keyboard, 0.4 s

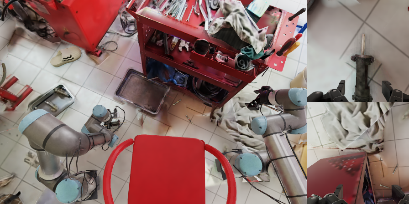R 550 1004 360, -17 94 31, -62 14 -77, 87. L -313 1369 305, 1 100 0, 13 0 -99, 68. Camera 1454, 0 95 32, 100 0 0

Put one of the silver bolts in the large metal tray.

R> a23 f72 s44 k1 q20 l5 L> x1
